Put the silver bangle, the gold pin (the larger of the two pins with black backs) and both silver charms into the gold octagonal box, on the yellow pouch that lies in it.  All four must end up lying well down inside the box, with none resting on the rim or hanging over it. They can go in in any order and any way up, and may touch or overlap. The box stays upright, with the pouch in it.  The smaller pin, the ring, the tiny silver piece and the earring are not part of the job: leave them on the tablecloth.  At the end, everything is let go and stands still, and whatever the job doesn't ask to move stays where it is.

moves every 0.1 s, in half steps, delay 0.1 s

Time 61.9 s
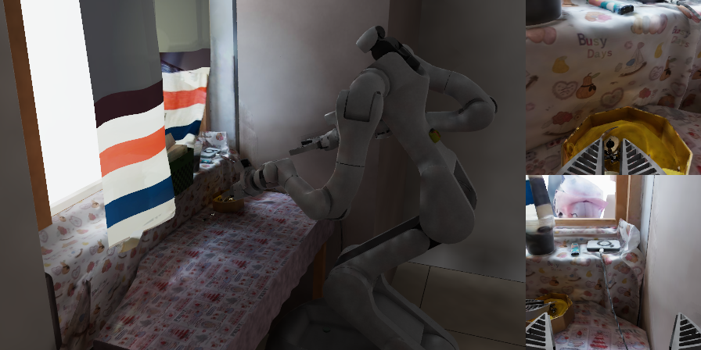C520 R535664759414536537540500592119e675612678 L468707741447552567579500562016e541655604

L503500503501500502512
L503498503501500502507
hold
L501498504
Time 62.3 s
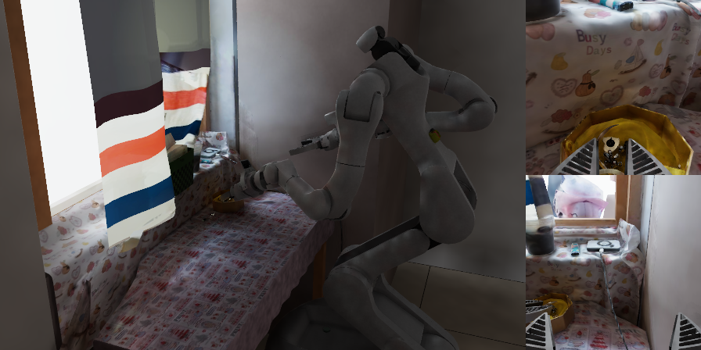C520 R535664759414536537540500592119e675612678 L468708741447552567579500562027e541655604

hold
hold
hold
hold
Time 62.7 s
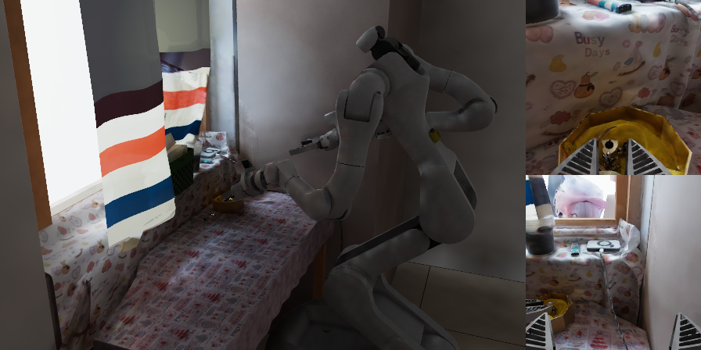C520 R535664759414536537540500592119e675612678 L468707741447551567579500562027e541655604

hold
L504462494
L508424488
L525418471497502497540
L541430458493502494540
L552446447493500492540
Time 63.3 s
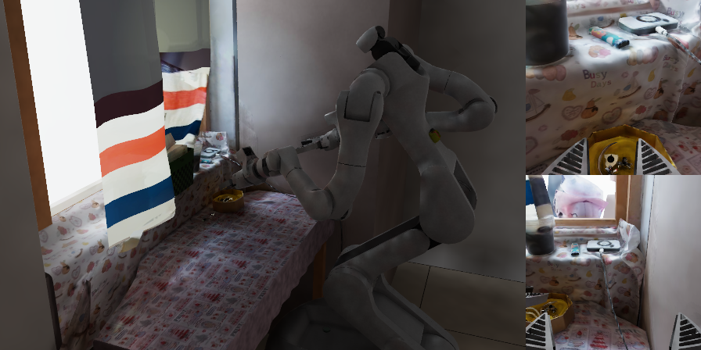C520 R535664759414536537540500592119e675612678 L471694737447552567579501562054e543656602

L559454442493502492526
L564458440491502493515
L564458438491502493500
L542476466495502493500
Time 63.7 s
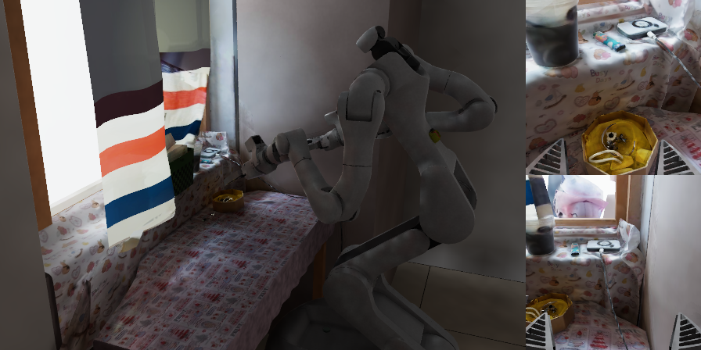C520 R535664759414536537540500592119e675612678 L481683725449558564579501562088e548657600

L517494489
hold
hold
hold
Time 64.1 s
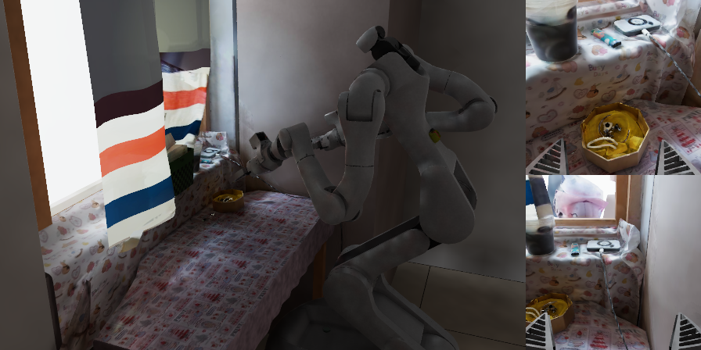C520 R535664759414536537540500592119e675612678 L485681723451560563579500562089e550657599

hold
hold
hold
hold
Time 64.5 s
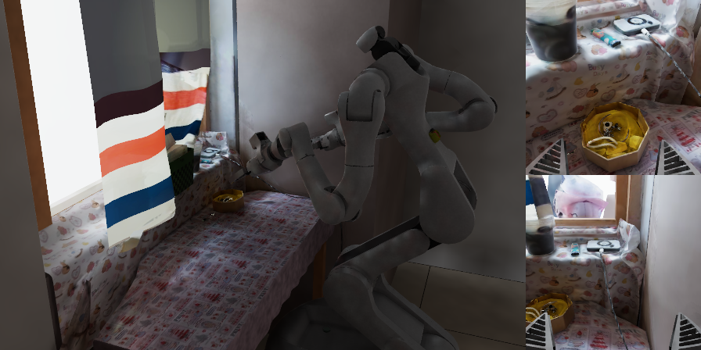C520 R535664759414536537540500592119e675612678 L485681722451560563579500561089e550657599

hold
hold
hold
hold
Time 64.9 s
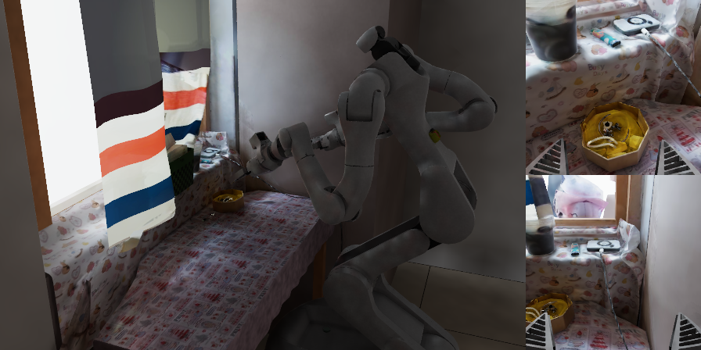C520 R535664759414536537540500592119e675612678 L485681722451560563579500561089e550657599

hold
hold
hold
hold
